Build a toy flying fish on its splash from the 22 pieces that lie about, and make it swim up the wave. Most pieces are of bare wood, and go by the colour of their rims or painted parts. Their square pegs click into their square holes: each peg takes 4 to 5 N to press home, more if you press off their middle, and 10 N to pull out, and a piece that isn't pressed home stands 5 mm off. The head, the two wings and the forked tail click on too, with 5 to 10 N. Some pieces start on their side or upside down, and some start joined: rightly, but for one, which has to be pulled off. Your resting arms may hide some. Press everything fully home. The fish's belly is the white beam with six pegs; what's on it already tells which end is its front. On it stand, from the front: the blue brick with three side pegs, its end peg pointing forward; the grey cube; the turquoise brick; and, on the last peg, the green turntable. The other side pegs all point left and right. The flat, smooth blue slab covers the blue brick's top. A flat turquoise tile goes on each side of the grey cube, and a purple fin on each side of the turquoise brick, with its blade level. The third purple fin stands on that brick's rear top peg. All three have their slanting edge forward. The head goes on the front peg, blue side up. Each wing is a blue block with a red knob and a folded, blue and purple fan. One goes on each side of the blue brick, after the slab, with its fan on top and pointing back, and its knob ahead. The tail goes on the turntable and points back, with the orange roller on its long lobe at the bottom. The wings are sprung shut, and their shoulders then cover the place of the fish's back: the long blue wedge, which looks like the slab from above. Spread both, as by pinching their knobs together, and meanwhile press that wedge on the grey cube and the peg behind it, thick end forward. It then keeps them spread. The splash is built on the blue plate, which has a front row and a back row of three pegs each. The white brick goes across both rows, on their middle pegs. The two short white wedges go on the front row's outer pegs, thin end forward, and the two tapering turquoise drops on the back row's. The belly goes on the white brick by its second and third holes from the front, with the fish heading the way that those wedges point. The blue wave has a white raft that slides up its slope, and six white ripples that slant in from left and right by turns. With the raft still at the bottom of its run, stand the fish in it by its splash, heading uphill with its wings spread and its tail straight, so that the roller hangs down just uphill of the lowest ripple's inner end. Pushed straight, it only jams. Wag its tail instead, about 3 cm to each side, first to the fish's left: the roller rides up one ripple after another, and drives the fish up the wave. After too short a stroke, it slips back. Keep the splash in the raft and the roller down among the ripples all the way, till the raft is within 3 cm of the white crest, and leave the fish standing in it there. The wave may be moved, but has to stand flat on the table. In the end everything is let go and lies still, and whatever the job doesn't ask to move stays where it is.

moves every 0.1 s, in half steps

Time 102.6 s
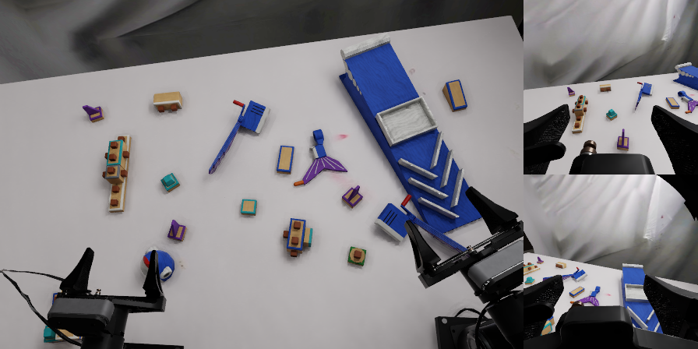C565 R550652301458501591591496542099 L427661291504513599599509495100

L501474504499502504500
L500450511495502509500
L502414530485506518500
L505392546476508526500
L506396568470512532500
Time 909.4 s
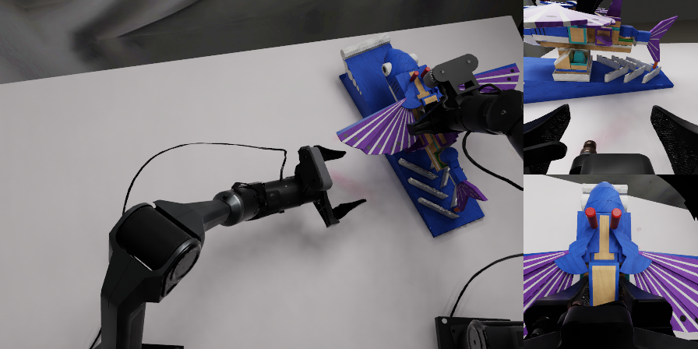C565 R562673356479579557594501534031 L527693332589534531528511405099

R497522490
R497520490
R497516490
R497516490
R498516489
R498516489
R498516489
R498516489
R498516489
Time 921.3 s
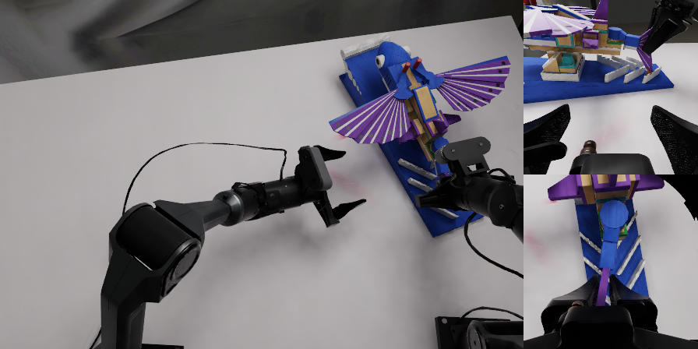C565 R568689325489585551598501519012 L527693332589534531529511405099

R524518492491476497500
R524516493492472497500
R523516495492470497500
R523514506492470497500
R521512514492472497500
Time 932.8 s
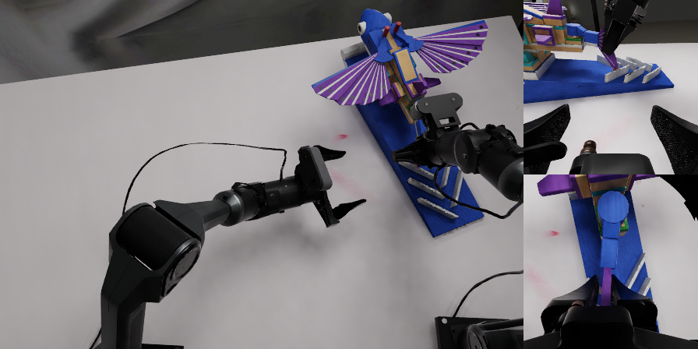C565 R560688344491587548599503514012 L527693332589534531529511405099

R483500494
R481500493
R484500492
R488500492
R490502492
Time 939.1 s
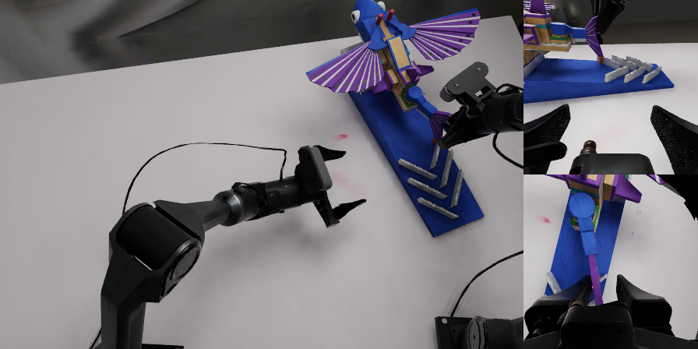C565 R575681354481587546584490553030 L527693332589534531529511405099

R490436450491496507500
R488434451491494507500
R480456461491494507500
R474480472493494508500
R471496479493494508500
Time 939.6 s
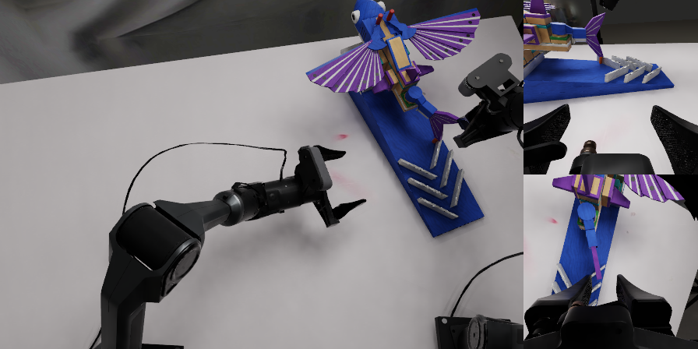C565 R578670349481587546584490553030 L527693332589534531529511405099

R470500483493494508500
R470500483493494508500
R470500483493494508500
R470500483493494508500
R468500482493494508500
R468500482493494508500
R473500486494494506500
R474500489494494506500
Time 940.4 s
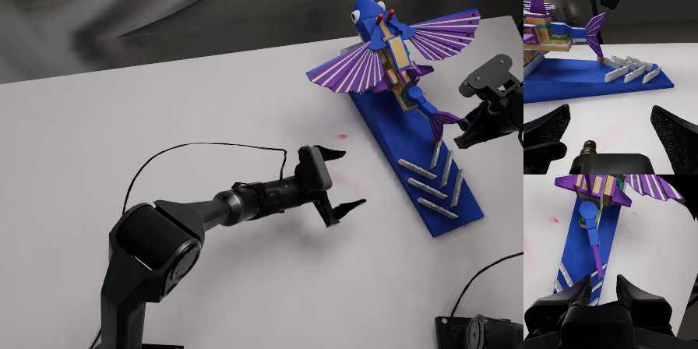C565 R577670348481587545584491553030 L527693332589534531529511405099

R474500489494496506500
R476500489495496507500
R477500492495496507500
R477500492496496505500
R475500491496496505500
R475500491495496507500
R477500492496496505500
R477500492496496505500
R477500492496496505500
R477500492496496505500
R477500492496496505500
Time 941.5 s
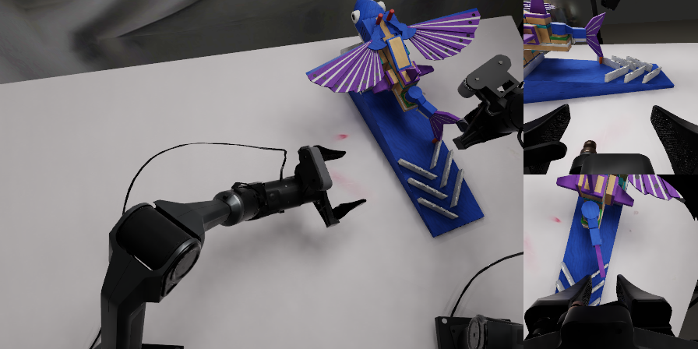C565 R577670347480587544584492554030 L527693332589534531529511405099

R480500491496496505500
R486498493496498505500
R491498497
R494498500
R496498501
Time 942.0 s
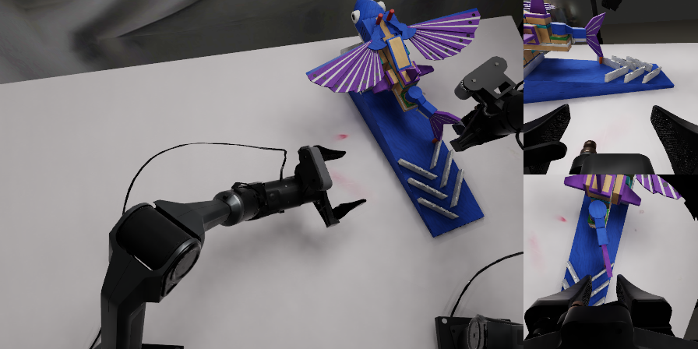C565 R575670346478588542584494555030 L527693332589534531529511405099

R496498501
R496498501
R496498501
R496498501
R497498501
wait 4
R503484492
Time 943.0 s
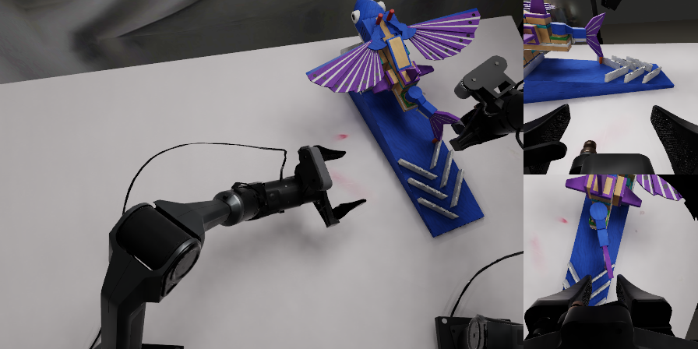C565 R575670346477588543584495555030 L527693332589534531529511405099

R508468484
R512456479
R517450476
R517452474
R518454472
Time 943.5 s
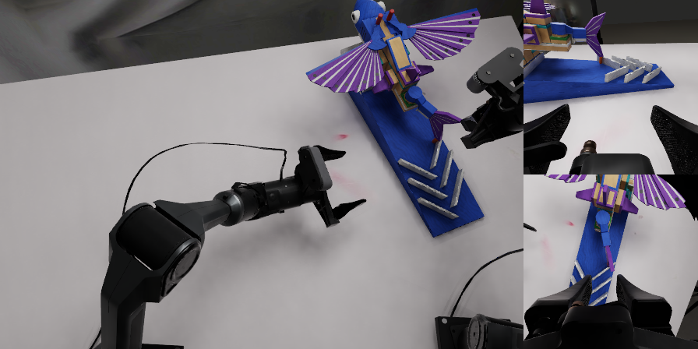C565 R575661343476587543583496556030 L527693332589534531529511405099

R516472480
R513488488
R511498493
R510500497
R510500497
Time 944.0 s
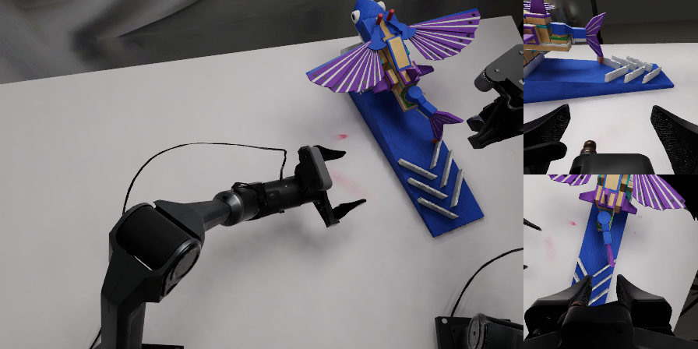C565 R576658341475587542583496556030 L527693332589534531529511405099

R510500497
R510502497
R510502497
R510500497
R510500497
R510500497
R510500497
R510500497
R509500499
R504502499
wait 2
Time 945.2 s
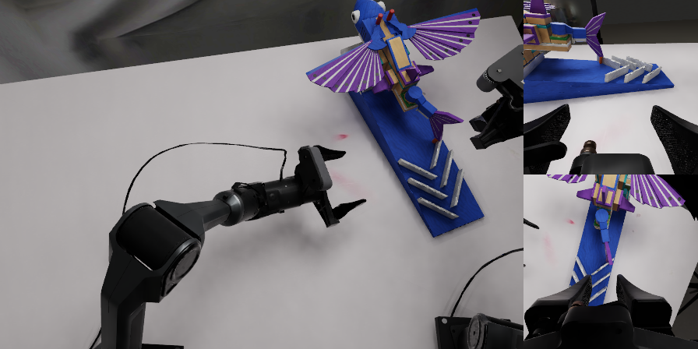C565 R577657340477587543583495555030 L527693332589534531529511405099

hold
hold
hold
hold
hold
